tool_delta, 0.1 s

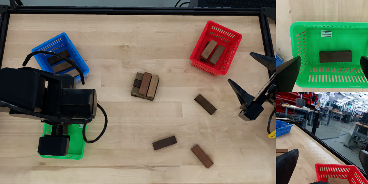R 270 534 219, -75 4 66, 63 -22 74, 80. L -170 619 109, 3 100 0, -4 0 -100, 79. Camera 708, 3 96 29, 100 -3 0

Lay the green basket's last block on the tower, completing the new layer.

R500500500500500500500 L487507501500500498501
